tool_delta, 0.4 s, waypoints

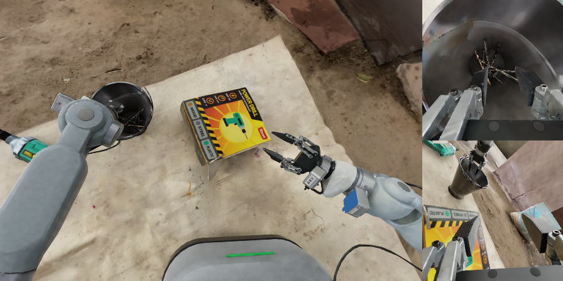R 223 478 86, -84 24 49, 13 -78 61, 60. L -254 658 211, -17 91 37, 46 -26 85, 36. Camera 852, 12 98 18, 99 -12 0

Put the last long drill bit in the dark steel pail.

R500500500500500500501 L515517446500500500529
